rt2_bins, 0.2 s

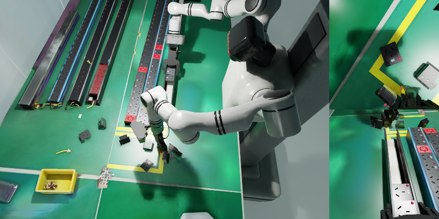R 322 -262 70, 1 57 -82, 100 -1 0, 61. L 327 176 39, -10 20 -98, 56 -80 -22, 22. Camera 262 546 1014, 6 -51 -86, -99 -11 0

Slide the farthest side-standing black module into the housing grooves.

0 128 128 128 128 128 128 171 131 128 139 128 128 128 255
